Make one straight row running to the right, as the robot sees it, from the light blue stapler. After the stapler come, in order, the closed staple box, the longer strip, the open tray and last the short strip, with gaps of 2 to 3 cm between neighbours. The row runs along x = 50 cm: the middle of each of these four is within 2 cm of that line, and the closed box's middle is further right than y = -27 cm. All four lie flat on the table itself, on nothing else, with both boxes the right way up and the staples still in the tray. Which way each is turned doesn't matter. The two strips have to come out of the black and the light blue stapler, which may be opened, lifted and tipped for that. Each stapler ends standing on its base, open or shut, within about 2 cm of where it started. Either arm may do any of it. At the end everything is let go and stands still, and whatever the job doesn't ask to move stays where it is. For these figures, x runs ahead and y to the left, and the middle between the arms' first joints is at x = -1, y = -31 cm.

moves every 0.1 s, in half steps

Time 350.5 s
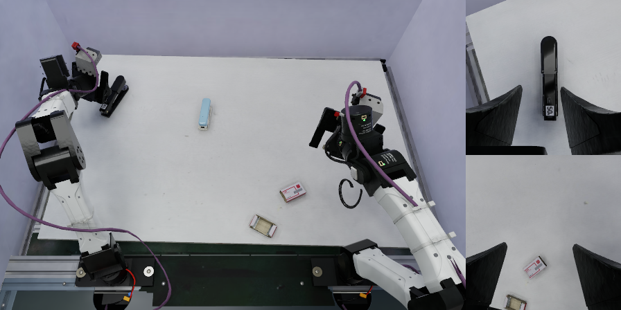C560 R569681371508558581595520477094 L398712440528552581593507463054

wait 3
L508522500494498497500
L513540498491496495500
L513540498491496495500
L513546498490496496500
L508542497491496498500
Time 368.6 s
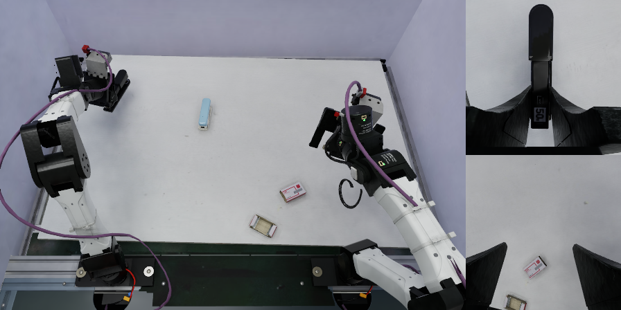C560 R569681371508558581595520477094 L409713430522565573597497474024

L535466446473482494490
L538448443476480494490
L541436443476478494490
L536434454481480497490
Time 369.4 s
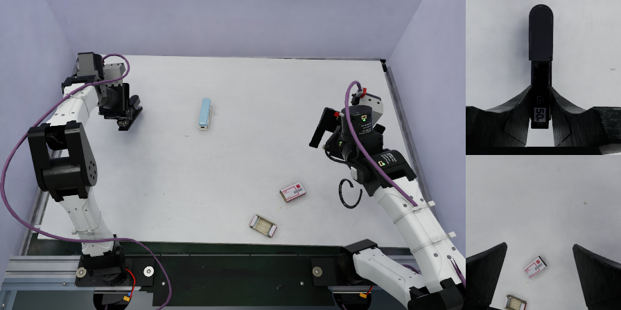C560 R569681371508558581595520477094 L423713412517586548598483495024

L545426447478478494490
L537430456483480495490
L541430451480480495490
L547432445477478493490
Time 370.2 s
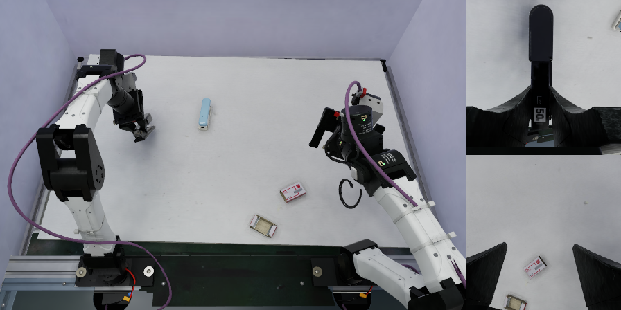C560 R569681371508558581595520477094 L437708396518596523596478517024

L544442443476480494490
L548446435471478493490
L544450443474482493490
L549450437471482490490
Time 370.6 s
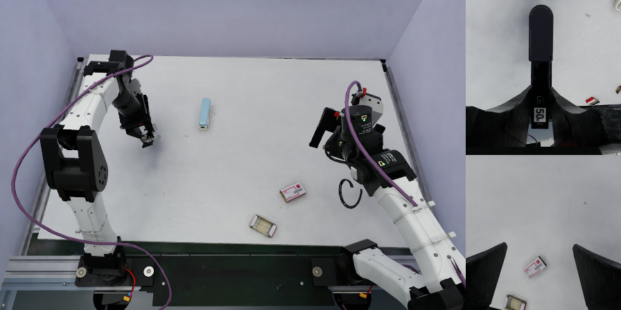C560 R569681371508558581595520477094 L443706388518598510594479528024

L556450432470480489490
L548454441473482489490
L555456433468480487490
L560456428464478486490
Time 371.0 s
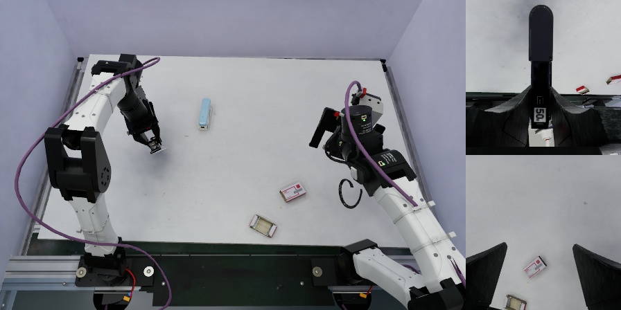C560 R569681371508558581595520477094 L449704381521598499590481539024

L553458438471482487490
L559462429467482486490
L561466423462480485490
L552468428464482486490
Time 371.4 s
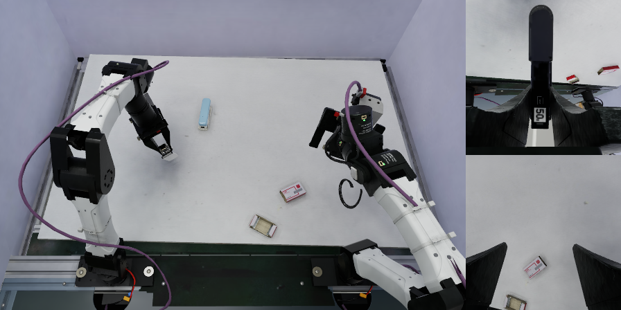C560 R569681371508558581595520477094 L458703374526596488586483548024

L554472417458480487490
L559472411454478485490
L552474418461480486490
L558472412458480484490
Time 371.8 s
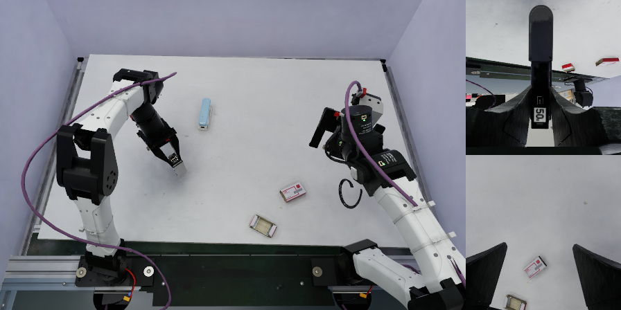C560 R569681371508558581595520477094 L465705365531591474581489558024

L559468413458478484490
L551466425464480486490
L556474426462478485490
L554480431461478484490
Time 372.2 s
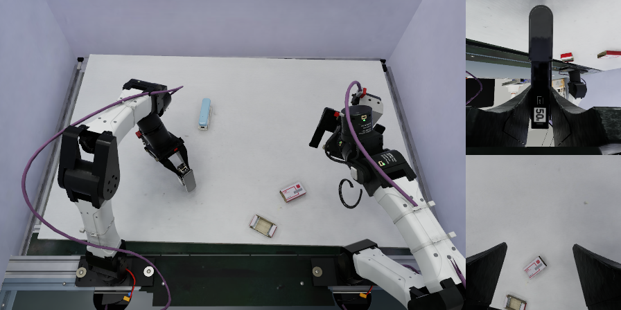C560 R569681371508558581595520477094 L471706358537586465576494565024

L548482435465480485490
L536490454474484487490
L527496473485488489490
L520498481492492490490
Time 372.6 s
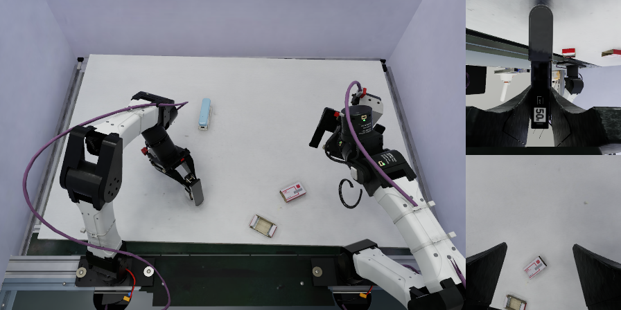C560 R569681371508558581595520477094 L476710351542580457571500570024

L513498485494494492490
L509498487495496493490
L505504488494498495490
L504510490
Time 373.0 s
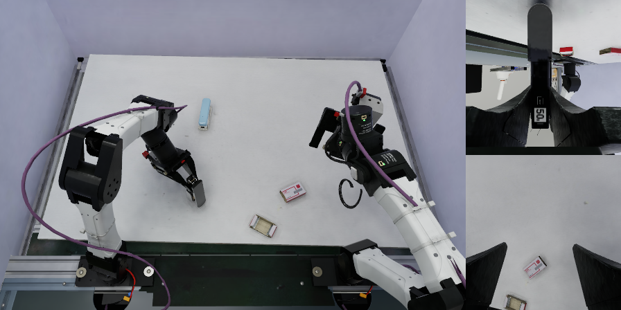C560 R569681371508558581595520477094 L477710350545578457570499572024

L502516491
L500520492
L500524492
L497524492
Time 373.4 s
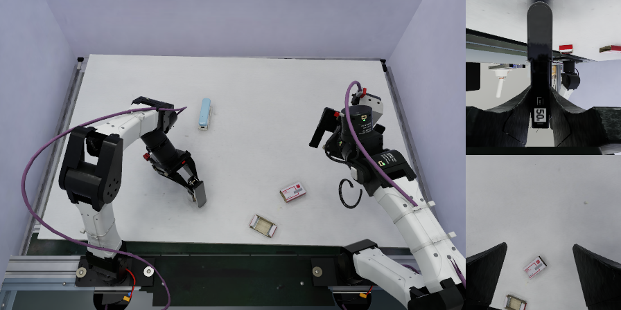C560 R569681371508558581595520477094 L478710349548576456569499572024

L495522493
L493522496
L493522496499504507490
L493522496499504507490
L493522496499504507490
L493522496499504507490
L493522496499504507490
L493518496499504507490
L493514496499502507490
L489514501506502514490
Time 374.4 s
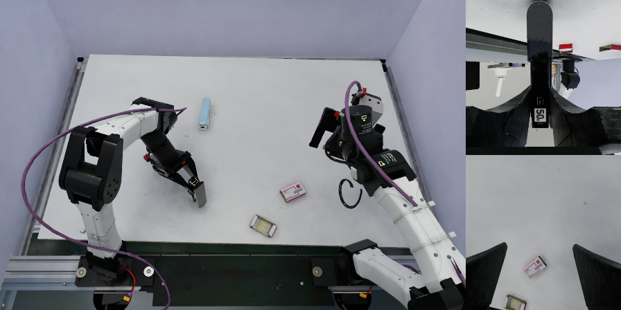C560 R569681371508558581595520477094 L478710349548576456569499573024

L485514505514502521490
L482514508521504527490
L475514513527504533490
L470514516532504537490
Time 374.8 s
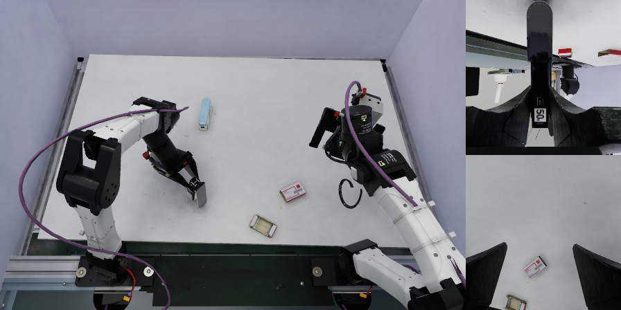C560 R569681371508558581595520477094 L478710349544580460568499573024

L467516519530504538490
L464516522532502539490
L460516526532502539490
L455516532530502541490
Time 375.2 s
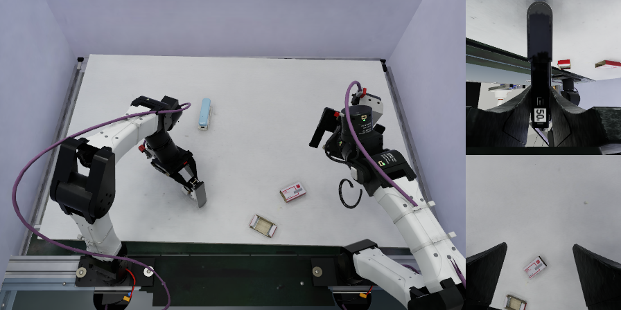C560 R569681371508558581595520477094 L476710351533590471569498572024

L452516535532502542490
L451516537532502542490
L450516541535502545490
L446516545535502548490
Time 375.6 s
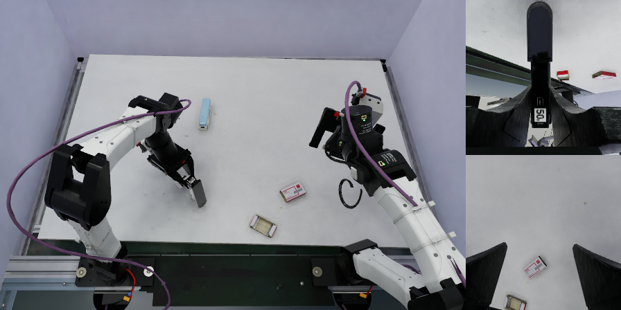C560 R569681371508558581595520477094 L473710354524595481569497573024

L443516548535502548490
L440516551535502548490
L439514553535502548490
L440514551534502546490
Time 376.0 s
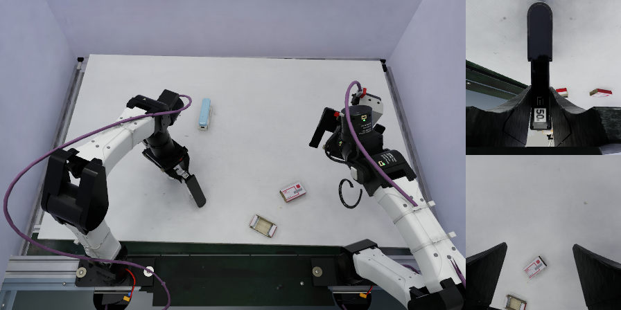C560 R569681371508558581595520477094 L468711358511599494569497573024

L443510548532502545490
L439510550534502546490
L433512556537500549490
L443512545529500542490
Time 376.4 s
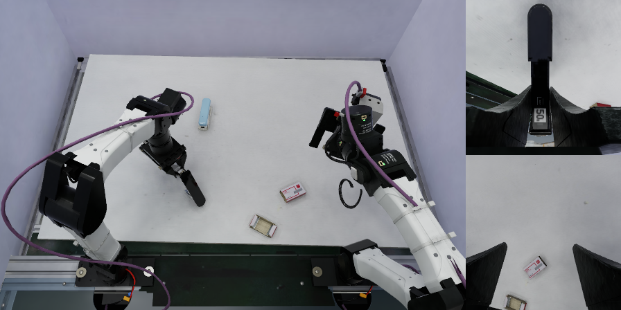C560 R569681371508558581595520477094 L463710363496600507570497572024

L456512533519500533490
L470512519510500522490
L479510508505500515490
L493502493502500513490
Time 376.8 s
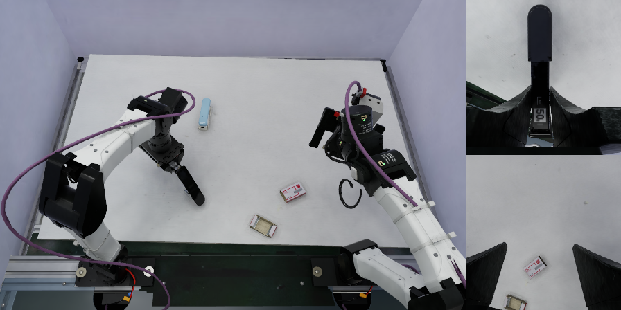C560 R569681371508558581595520477094 L460711366489599513570498571024

L506494481501500511490
L517484469501500511490
L524476462499498510490
L522450458502496513490
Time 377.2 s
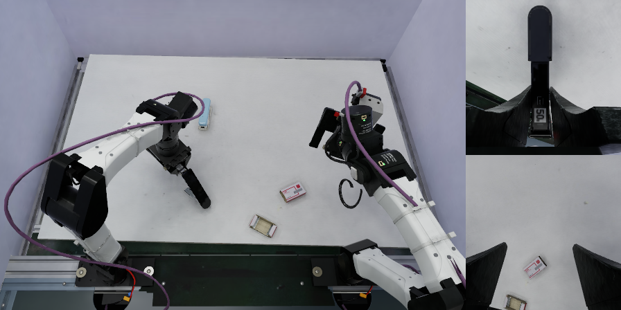C560 R569681371508558581595520477094 L465711363488598514571499570024

L519426458508496515490
L529406480514496518490
L540396504518496519490
L534412522518494519490
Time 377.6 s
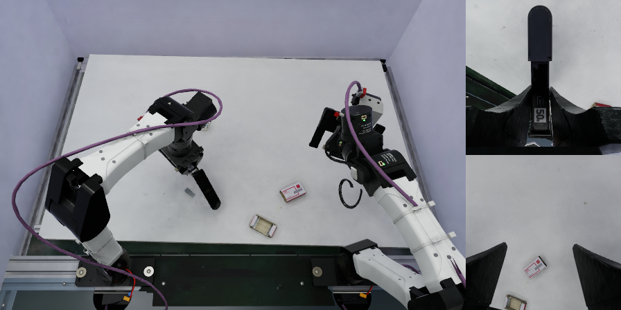C560 R569681371508558581595520477094 L473702360485597519572497569024

L521446527511492521490
L503476521504492522490
L492482517501494523490
L495476517505496518490
